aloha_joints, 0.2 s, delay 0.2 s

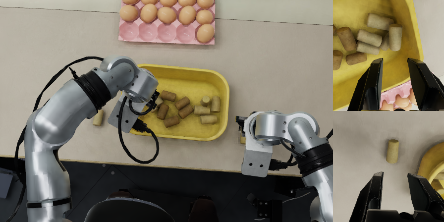R joints -70 -72 60 4 -24 -59 64, 274 -186 86, 15 0 -99, 0 100 0, 29. L joints -105 34 -96 33 22 -64 -62, 327 68 89, 21 13 -97, 35 92 20, 28. Camera 85 -27 904, 25 3 -97, 13 -99 0
[-1.837, 0.592, -1.676, 0.569, 0.392, -1.125, -1.083, 0.35, -1.220, -1.257, 1.053, 0.062, -0.416, -1.038, 1.114, 0.35]

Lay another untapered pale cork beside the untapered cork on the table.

[-1.782, 0.527, -1.716, 0.522, 0.458, -0.978, -1.139, 0.35, -1.220, -1.257, 1.053, 0.062, -0.416, -1.039, 1.114, 0.36]
